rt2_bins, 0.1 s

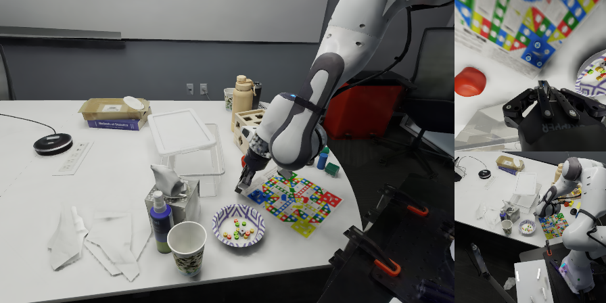R 562 47 34, 25 22 -94, -55 83 5, 10. Camera 167 515 590, 58 -59 -56, -70 -72 4

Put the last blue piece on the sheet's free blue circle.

0 125 126 129 124 149 120 254
